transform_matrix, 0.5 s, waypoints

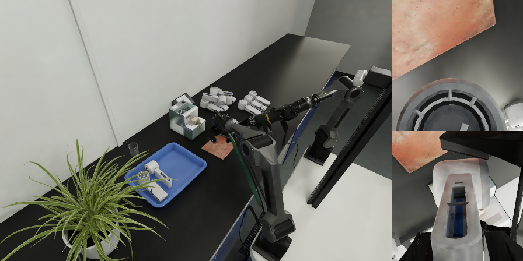R 345 -67 175, 77 23 -59, 7 90 44, 20. L 426 -42 107, 20 -59 -78, 88 -25 41, 96. Camera 0 741 842, 48 -60 -64, -78 -62 0
right matrix: -0.630 0.066 0.774 0.345 0.379 0.896 0.231 -0.067 -0.678 0.439 -0.590 0.175; gripper: 0.020
left matrix: 0.433 0.879 0.201 0.426 0.772 -0.247 -0.586 -0.042 -0.466 0.409 -0.785 0.107; gripper: 0.096

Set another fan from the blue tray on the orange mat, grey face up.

right matrix: -0.631 0.057 0.774 0.341 0.352 0.910 0.220 -0.069 -0.691 0.411 -0.594 0.173; gripper: 0.000
left matrix: 0.433 0.879 0.200 0.426 0.772 -0.247 -0.586 -0.042 -0.466 0.408 -0.785 0.107; gripper: 0.097
